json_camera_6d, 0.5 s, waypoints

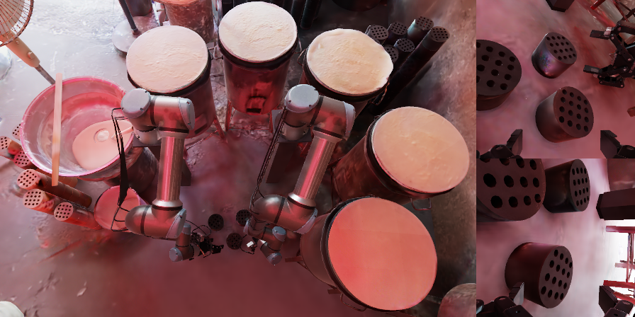R 63 401 1694, -44 -43 79, -31 -75 -58, 88. L -120 507 1630, 66 4 75, 73 22 -65, 87. Camera 1834, 0 -37 -93
{"right": {"position": [0.063, 0.401, 1.694], "rotation": [-0.845, 0.498, -0.194, -0.309, -0.751, -0.584], "gripper": 0.088}, "left": {"position": [-0.120, 0.507, 1.630], "rotation": [0.191, -0.975, -0.117, 0.727, 0.220, -0.651], "gripper": 0.087}}

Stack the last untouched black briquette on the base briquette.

{"right": {"position": [0.063, 0.402, 1.694], "rotation": [-0.845, 0.498, -0.195, -0.308, -0.752, -0.582], "gripper": 0.088}, "left": {"position": [-0.282, 0.525, 1.655], "rotation": [0.728, -0.641, -0.242, 0.537, 0.753, -0.379], "gripper": 0.088}}
